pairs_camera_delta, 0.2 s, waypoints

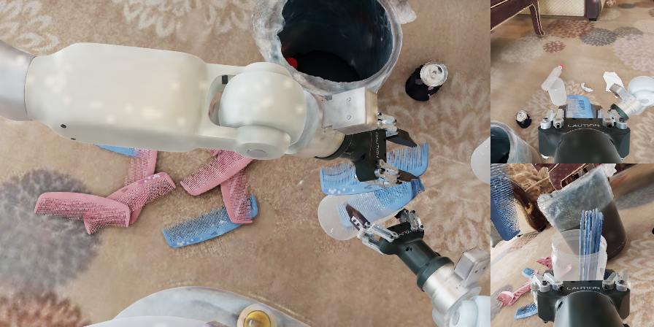R 211 64 1090, -53 -63 58, 81 -16 57, 86. L 234 -3 857, 73 19 65, -2 97 -26, 47. Camera 1215, 0 -29 -96

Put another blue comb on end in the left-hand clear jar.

R: position x=+0 y=+0 z=+0 rotation rx=+0.1 ry=+0.0 rz=+0.1 grip=-41 | L: position x=+46 y=-7 z=-20 rotation rx=+0.9 ry=+2.0 rz=-15.7 grip=-46
